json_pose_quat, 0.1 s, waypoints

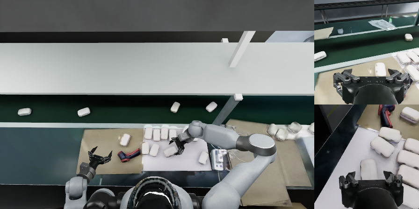R 336 -93 72, -20 46 -86, 92 40 0, 81. L 310 346 197, 81 -19 -55, -25 -97 -3, 102. Camera 35 -13 1306, 47 2 -88, 1 -100 -2
{"right": {"position": [0.336, -0.093, 0.072], "rotation": [0.219, -0.530, -0.807, -0.143], "gripper": 0.081}, "left": {"position": [0.310, 0.346, 0.197], "rotation": [0.044, 0.873, -0.118, 0.471], "gripper": 0.102}}

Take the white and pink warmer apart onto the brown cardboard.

{"right": {"position": [0.338, -0.101, 0.072], "rotation": [0.218, -0.530, -0.807, -0.143], "gripper": 0.082}}
